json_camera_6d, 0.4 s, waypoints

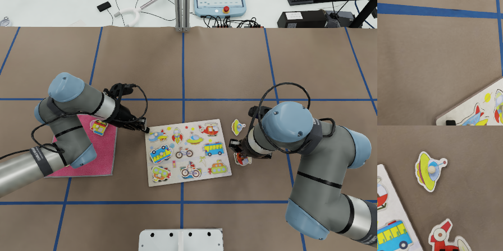R 187 97 638, -1 35 94, 96 28 -10, 12. L -161 17 709, 51 37 77, 85 -6 -53, 0. Camera 692, 1 -35 -94
{"right": {"position": [0.187, 0.097, 0.638], "rotation": [0.293, -0.897, 0.332, 0.956, 0.277, -0.097], "gripper": 0.012}, "left": {"position": [-0.161, 0.017, 0.709], "rotation": [0.153, -0.925, 0.347, 0.845, -0.059, -0.531], "gripper": 0.000}}

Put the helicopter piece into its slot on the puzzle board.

{"right": {"position": [0.125, 0.030, 0.660], "rotation": [-0.499, -0.815, 0.295, 0.866, -0.467, 0.177], "gripper": 0.000}, "left": {"position": [-0.161, 0.017, 0.709], "rotation": [0.154, -0.925, 0.347, 0.846, -0.059, -0.531], "gripper": 0.000}}
